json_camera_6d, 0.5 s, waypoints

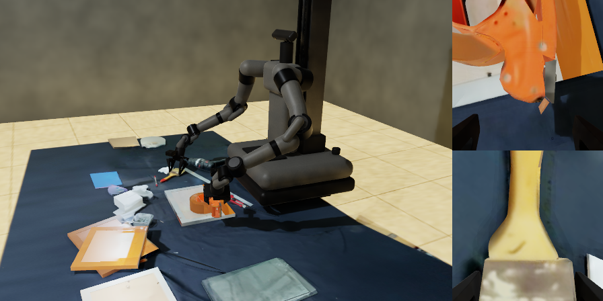R -281 117 2199, -22 97 -10, -90 -16 42, 60. L -40 215 1677, -4 65 76, 100 -4 9, 61. Camera 880, 0 -94 -34
{"right": {"position": [-0.281, 0.117, 2.199], "rotation": [-0.388, -0.181, -0.904, -0.896, -0.156, 0.415], "gripper": 0.060}, "left": {"position": [-0.040, 0.215, 1.677], "rotation": [-0.090, -0.759, 0.645, 0.995, -0.040, 0.091], "gripper": 0.061}}

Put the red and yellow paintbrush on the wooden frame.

{"right": {"position": [-0.282, 0.094, 2.187], "rotation": [-0.407, -0.181, -0.895, -0.885, -0.163, 0.436], "gripper": 0.019}, "left": {"position": [-0.040, 0.215, 1.677], "rotation": [-0.090, -0.759, 0.645, 0.995, -0.040, 0.091], "gripper": 0.062}}
